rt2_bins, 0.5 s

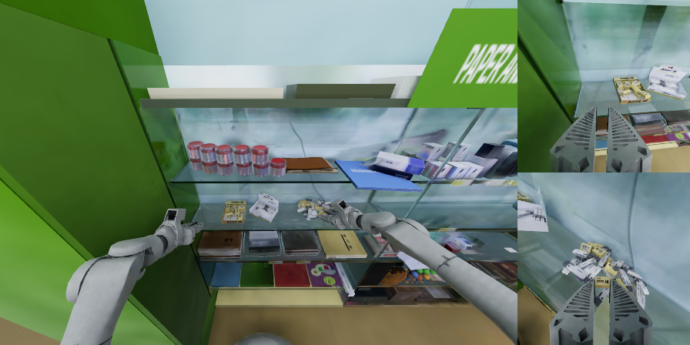R 645 -344 27, 76 20 -62, 49 -81 33, 34. L 521 302 98, 81 -8 -59, -10 -99 0, 25. Base. Camera 58 25 638, 87 0 -50, -1 -100 0

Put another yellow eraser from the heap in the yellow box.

0 128 127 146 131 111 124 194 128 128 128 128 128 128 202 128 128 128
